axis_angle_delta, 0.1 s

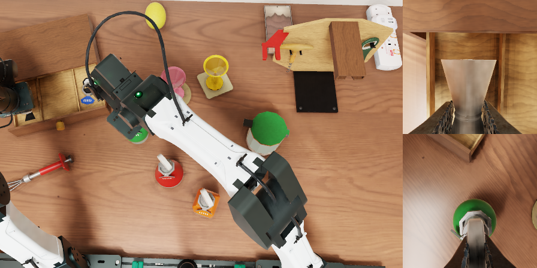R 336 144 137, 24 33 -91, 81 -59 0, 11. L 400 442 48, 36 12 -92, 31 -95 0, 27. Camera 47 -26 869, 32 1 -95, 3 -100 0

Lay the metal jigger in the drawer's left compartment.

right position: 0.0 0.0 0.0; rotation: 0.65 -0.72 0.26 0.1; gripper: 0.0
left position: 0.2 0.3 0.5; rotation: 0.42 -0.79 -0.43 2.6; gripper: 0.0
